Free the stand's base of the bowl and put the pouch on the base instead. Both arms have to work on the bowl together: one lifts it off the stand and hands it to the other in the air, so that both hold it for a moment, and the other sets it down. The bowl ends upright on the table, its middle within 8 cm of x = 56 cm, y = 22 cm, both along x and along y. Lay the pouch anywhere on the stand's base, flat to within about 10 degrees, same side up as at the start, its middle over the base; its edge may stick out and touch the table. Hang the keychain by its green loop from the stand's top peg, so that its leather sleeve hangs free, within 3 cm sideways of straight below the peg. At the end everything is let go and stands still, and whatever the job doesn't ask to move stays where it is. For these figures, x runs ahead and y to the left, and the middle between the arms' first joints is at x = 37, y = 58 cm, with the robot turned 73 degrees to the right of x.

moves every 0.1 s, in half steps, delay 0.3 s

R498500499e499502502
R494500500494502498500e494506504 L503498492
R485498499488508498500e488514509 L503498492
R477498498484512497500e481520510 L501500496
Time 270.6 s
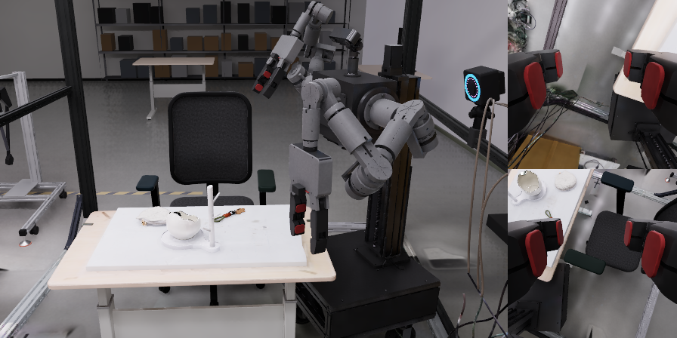C520 R514604815448583480466501594106e577565879 L543672579501600499466502594106e584608556

R470498500478516496500e476526513
R461498501472520494500e471536515
R454500498469522491500e464540517
R448502498464526489500e459544515
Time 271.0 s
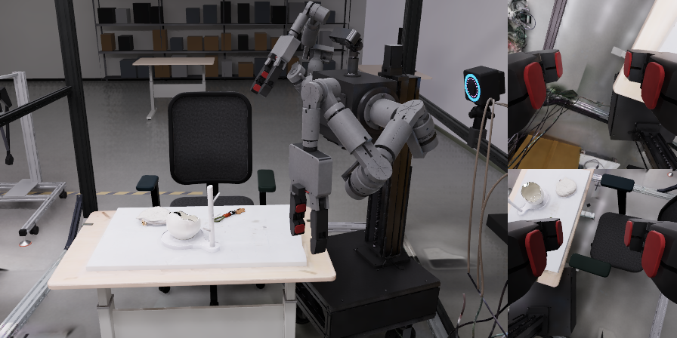C520 R510603815448582476473510596106e575568881 L543672579501600499466501594106e584608556

R442506501460530486500e454552516
R436510501459532483500e451556512
R429518498456532480500e445560510
R423524496455534478500e440566506
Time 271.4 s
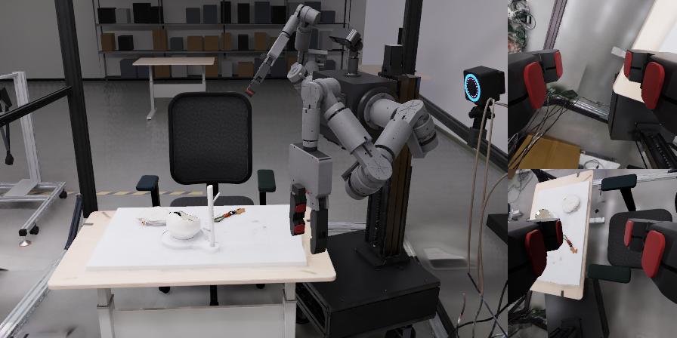C520 R500603815448578466493535593106e567576884 L543672579501600499466501594106e584608556

R422532493455536471500e437564499
R417540488454538469500e431568492
R416552481455538465500e429572485
R415562472456538461500e427572478
